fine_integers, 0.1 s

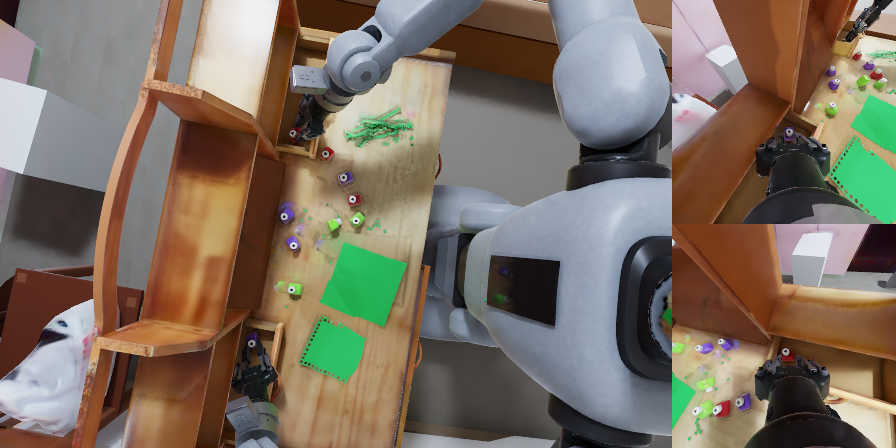R 434 -266 33, 39 21 -90, 19 -97 -14, 31. L 482 214 26, 25 -51 -82, -90 -45 0, 24. Camera 321 -28 992, 0 -4 -100, -99 -11 0
43384,-26635,3258,-28873,-2350,-6215,3072,48184,21383,2615,23201,-14362,7246,2364

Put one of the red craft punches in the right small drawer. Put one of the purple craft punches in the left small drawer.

43405,-26631,3283,-28873,-2350,-6215,2170,48185,21397,2606,23190,-14366,7224,1417
